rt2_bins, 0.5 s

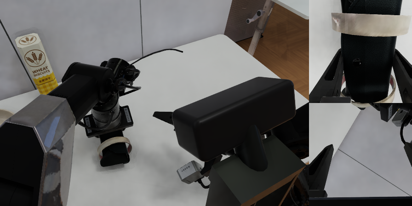R 249 -75 134, 83 42 -36, 8 56 83, 96. L 349 41 53, 30 -4 -95, -15 -99 0, 60. Camera -25 105 565, 60 -31 -74, -46 -89 0

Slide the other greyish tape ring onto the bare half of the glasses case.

0 128 126 129 128 128 128 0 128 128 121 128 128 128 108
